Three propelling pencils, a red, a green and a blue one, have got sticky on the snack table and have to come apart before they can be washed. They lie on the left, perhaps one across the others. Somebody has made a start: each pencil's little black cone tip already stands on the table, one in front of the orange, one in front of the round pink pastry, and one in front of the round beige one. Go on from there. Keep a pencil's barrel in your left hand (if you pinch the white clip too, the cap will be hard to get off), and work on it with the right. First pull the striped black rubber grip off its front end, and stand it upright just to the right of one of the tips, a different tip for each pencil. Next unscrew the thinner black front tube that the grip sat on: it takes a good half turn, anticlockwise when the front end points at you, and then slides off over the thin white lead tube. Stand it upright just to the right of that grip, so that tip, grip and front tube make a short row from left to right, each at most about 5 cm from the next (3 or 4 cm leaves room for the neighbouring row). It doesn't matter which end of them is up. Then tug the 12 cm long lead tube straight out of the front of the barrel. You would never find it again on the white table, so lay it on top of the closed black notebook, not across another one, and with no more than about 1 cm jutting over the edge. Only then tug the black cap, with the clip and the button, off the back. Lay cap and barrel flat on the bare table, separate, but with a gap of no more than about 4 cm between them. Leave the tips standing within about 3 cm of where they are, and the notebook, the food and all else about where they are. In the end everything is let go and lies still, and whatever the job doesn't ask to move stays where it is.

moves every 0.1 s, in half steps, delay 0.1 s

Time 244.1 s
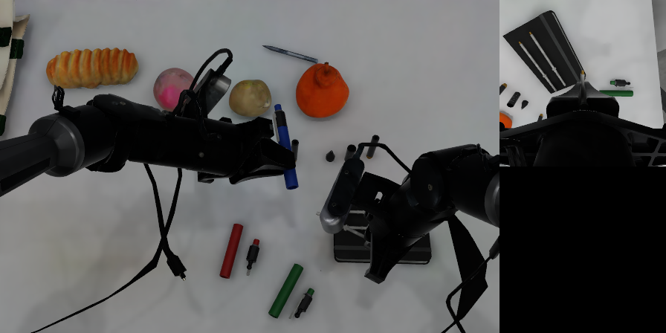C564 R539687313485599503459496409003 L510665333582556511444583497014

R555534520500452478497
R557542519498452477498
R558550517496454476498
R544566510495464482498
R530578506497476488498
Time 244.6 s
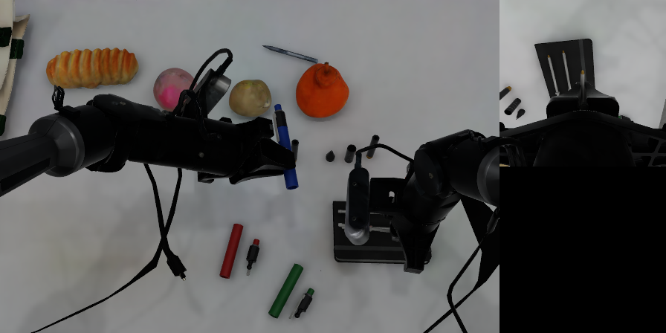C564 R550694318499600501489501401003 L510665333582556511444583497014

R514558503498486495498
R507534495497492496498
R505516489496496498498
R506510487
R507516486495498497498
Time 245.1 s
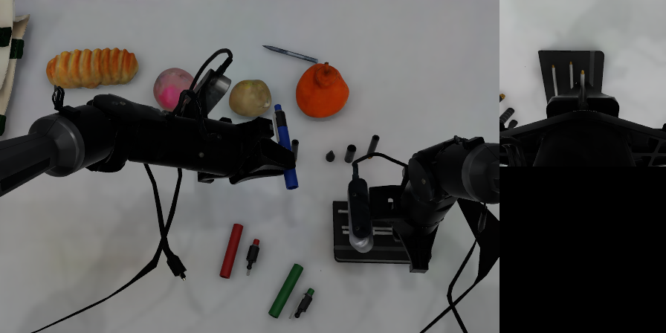C564 R552701321501600502496502400003 L510665333582556511444583497014

R507520486495498497498
R504522487
R503522488
R503518488
R503512490
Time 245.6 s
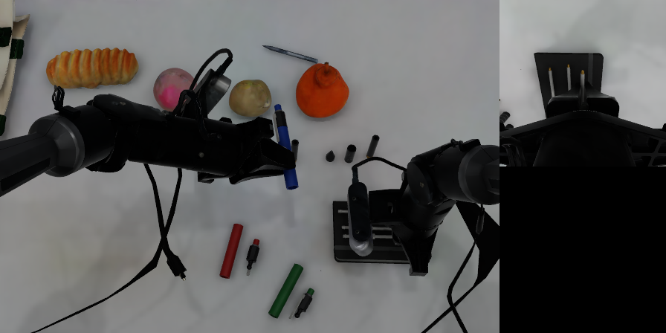C564 R552704320502600501497501400003 L510665333582556511444583497014

R503508490496498498514
R503508490496498498511
R503508490496498498507
R503506490
R502506492
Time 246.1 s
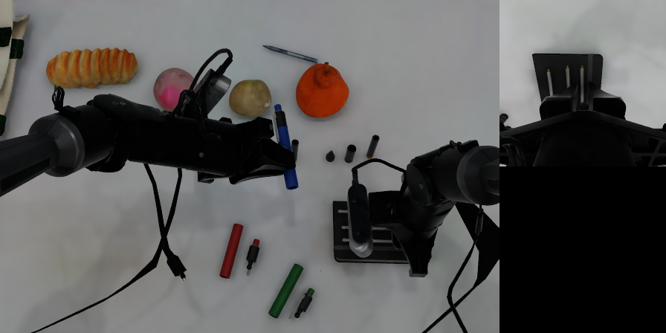C564 R553705320502600501497501400013 L510665333582556511444583497014

R502504492
R500476496500500500500
R498450499499502502500
R486428506505516507526
R476418513507528512526
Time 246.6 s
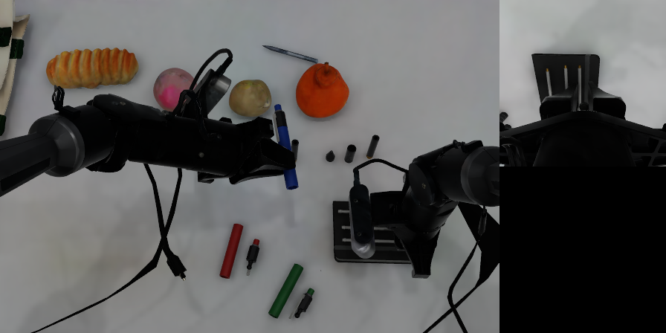C564 R553702319502600500497500400019 L510665333582556511444583497014

R465424521509540518514
R460432523509544522500
R459442520508546524500
R459448520508546524500
R460450523508548524500
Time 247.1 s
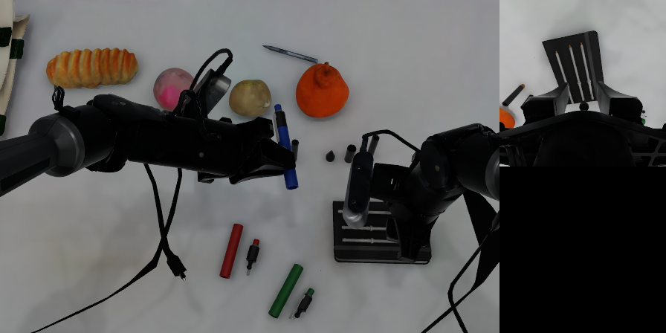C564 R547690322492600506474504404038 L510665333582556511444583497014

R459450525510546525500
R461450526509546527500
R459448529508546529500
R459448529508546529500
R461446530508546529500
